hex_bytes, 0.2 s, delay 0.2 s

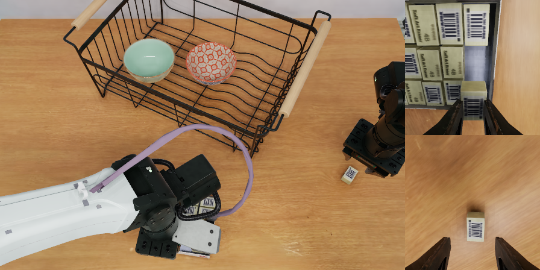R 317 663 311, 1 100 9, 79 4 -62, 41. L -64 669 165, 3 100 2, -16 3 -99, 19. Camera 721, 0 87 49, 100 0 0

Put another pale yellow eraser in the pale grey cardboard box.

7FF8048067FE7FB7F59127FB7F88028067FD7E9DF3
